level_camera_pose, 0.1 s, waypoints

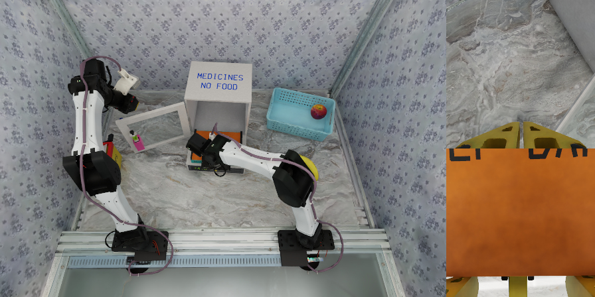R -28 875 440, 1 94 35, 100 1 -5, 54. L -334 705 602, 29 83 48, 85 1 -52, 0. Camera 978, 0 86 50, 100 0 0
R493719360501594535600501495054 L417676401529583548585501448000

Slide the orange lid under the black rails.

R492722361502594534600500495055 L417677401529583547585499448001
